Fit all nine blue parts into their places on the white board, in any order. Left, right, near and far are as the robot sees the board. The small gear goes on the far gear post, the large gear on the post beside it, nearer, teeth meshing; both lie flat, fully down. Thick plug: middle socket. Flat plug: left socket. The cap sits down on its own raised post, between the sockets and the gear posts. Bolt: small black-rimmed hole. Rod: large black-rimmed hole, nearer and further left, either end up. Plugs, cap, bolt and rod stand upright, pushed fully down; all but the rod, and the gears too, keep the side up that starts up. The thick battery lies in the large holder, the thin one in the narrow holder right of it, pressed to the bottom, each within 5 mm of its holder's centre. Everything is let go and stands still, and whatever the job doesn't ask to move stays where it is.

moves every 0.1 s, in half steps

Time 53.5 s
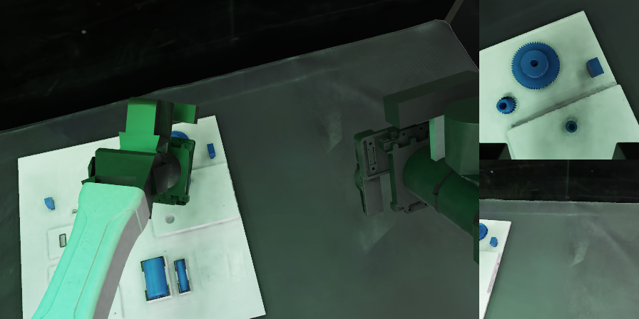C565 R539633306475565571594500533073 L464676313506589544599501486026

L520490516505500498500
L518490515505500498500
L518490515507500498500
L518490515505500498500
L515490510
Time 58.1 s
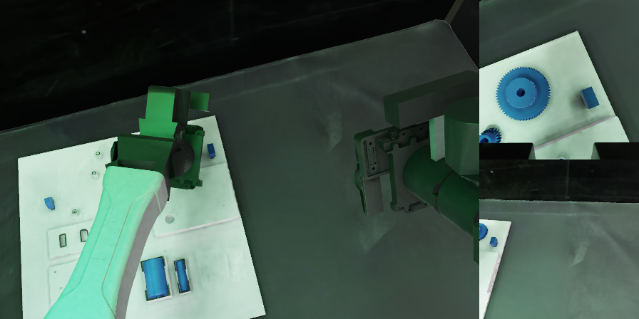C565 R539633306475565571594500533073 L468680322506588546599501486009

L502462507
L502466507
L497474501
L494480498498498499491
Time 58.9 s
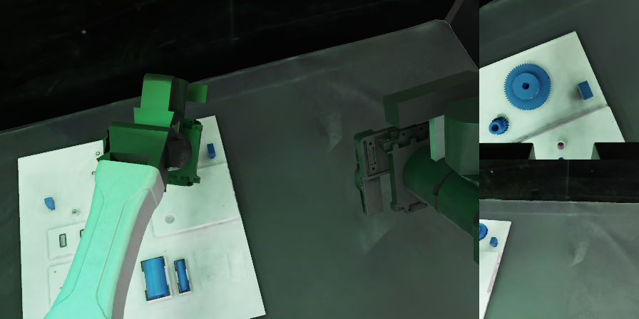C565 R539633306475565571594500533073 L468674319505590543599501487009

L456446464503488499491
L443440453503486499491
L440434454507484498491
L440438454507484498491
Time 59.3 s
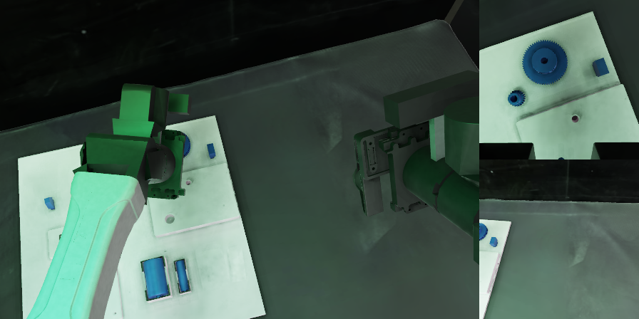C565 R539633306475565571594500533073 L462671312503591541600500492009

L444448449504484500491
L445458447503482499491
L446466445502482501491
L446468445502482501491
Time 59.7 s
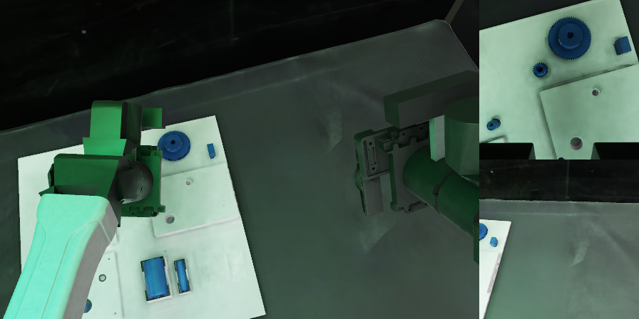C565 R539633306475565571594500533073 L455669303500592538600500499009

L448470444504482500491
L449472442504482500491
L452474441503484499491
L452478441502484501491
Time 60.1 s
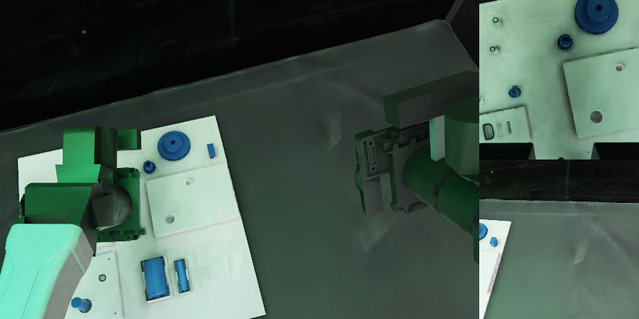C565 R539633306475565571594500533073 L449669294497593537600500506009

L455484443504486501491
L456488441504486501491
L459490444503488499491
L461492449504488500491
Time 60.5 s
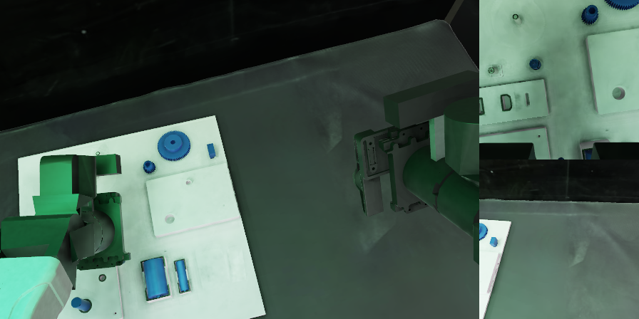C565 R539633306475565571594500533073 L443671285495594535599501512009

L467496458504492500491
L472500462504494500491
L479494475
L482494480
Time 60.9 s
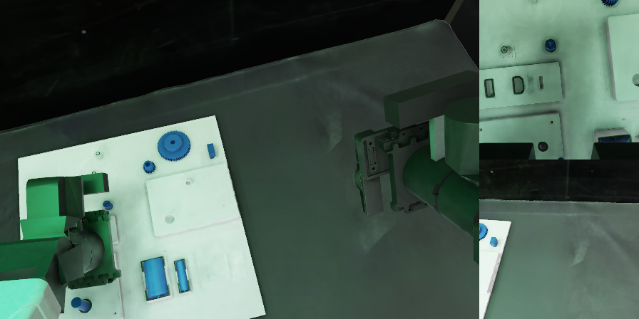C565 R539633306475565571594500533073 L440674280494594534599501515009

L482492487506500500491
L481496488
L481496493
L482496496
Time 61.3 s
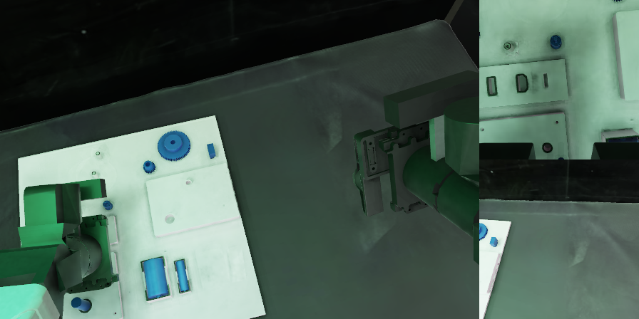C565 R539633306475565571594500533073 L439676279493593535599501515009

L486494497
L485498494
L483502494
L483502494
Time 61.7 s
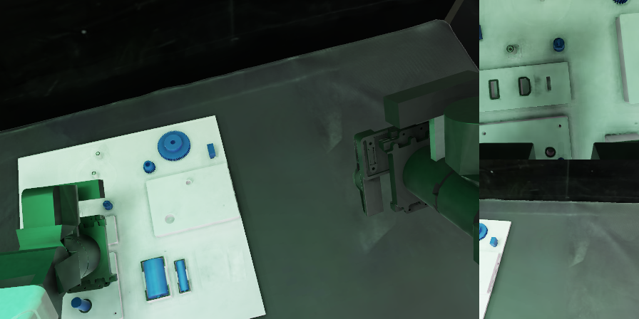C565 R539633306475565571594500533073 L438677280493593537599502515009

L486498492
L490498492
L492496493
L492496493
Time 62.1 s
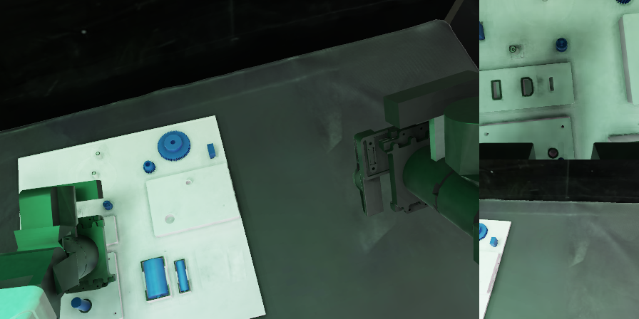C565 R539633306475565571594500533073 L437677279493593537599502515009

L494496493
L496496494
L499494497
L500490500
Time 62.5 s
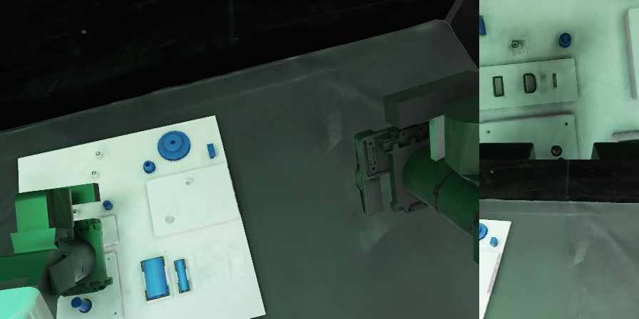C565 R539633306475565571594500533073 L436678278493593536599501515009

L499490502
L501490503
L500494500
hold
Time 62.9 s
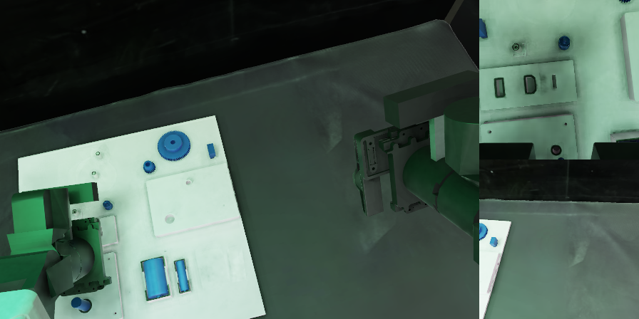C565 R539633306475565571594500533073 L436677279494593537599501515009

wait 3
L497504501
L496508500
L493512502
L493516502
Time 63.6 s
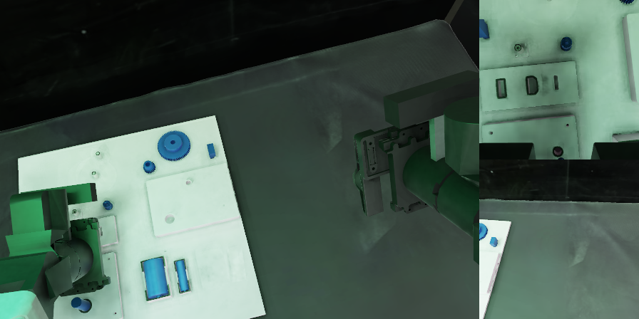C565 R539633306475565571594500533073 L436677279493592538599501515009

L496516500
L496520500
L496520499
L498520499
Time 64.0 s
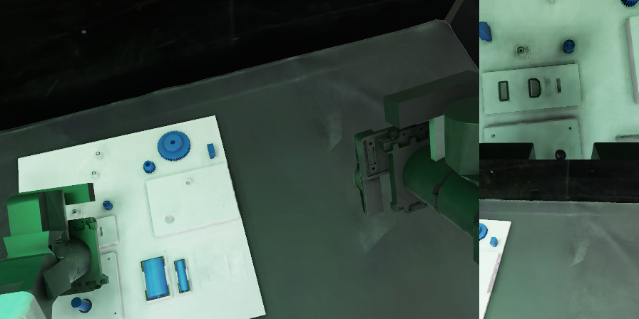C565 R539633306475565571594500533073 L435678279493592539599501515009

L499518497
L501518496494500500491
L501518498494500500491
L501518498494500500491
L501518498494500500491
L501516498
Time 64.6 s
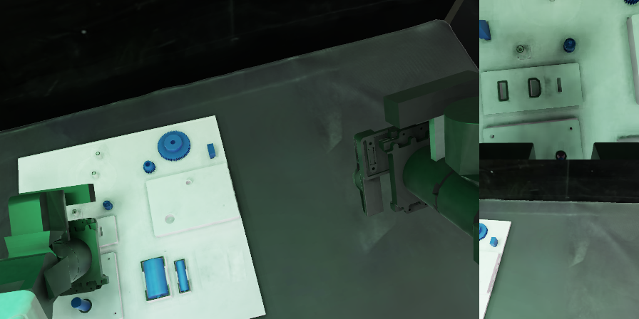C565 R539633306475565571594500533073 L435679279493592538599501515009

L501512498
hold
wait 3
L499502502
L499504502
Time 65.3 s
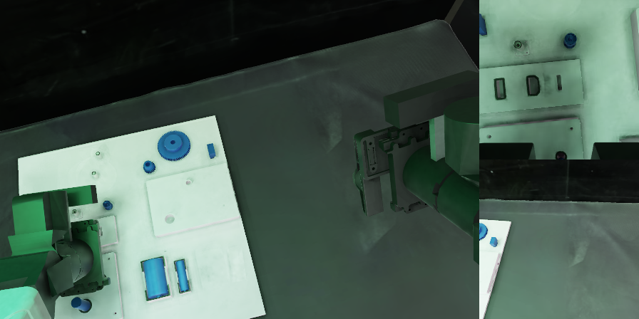C565 R539633306475565571594500533073 L435681279494593536599501515009

L499504502
L499504502
L499504504
L499506504
L500506504
L498506506
L498506506
L498506506
L499508508
L499508508
L498510506504500501491
